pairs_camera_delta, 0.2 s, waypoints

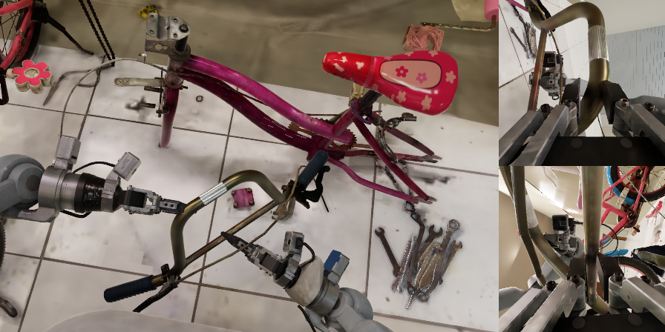R -44 134 917, -83 -54 -13, -20 6 98, 11. L -102 76 829, 98 17 11, 14 -17 -97, 21. Camera 1196, 0 -35 -94

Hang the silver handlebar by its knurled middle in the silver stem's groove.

R: position x=+0 y=+0 z=+0 grip=-11 | L: position x=+0 y=+0 z=+0 grip=-21
